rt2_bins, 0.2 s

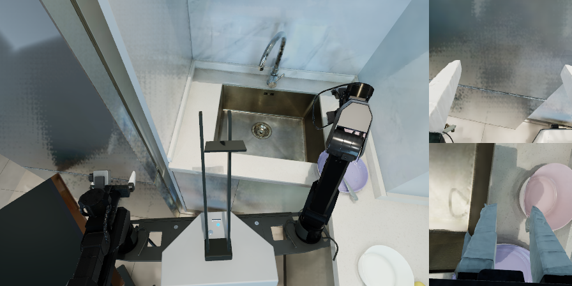R 353 -510 124, 45 -28 -84, -7 -96 28, 31. L 145 335 140, 93 3 -36, 1 -100 -5, 101. Camera -176 23 904, 49 -3 -87, -5 -100 1

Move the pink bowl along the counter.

0 133 110 122 129 134 124 179 128 128 128 128 128 128 0
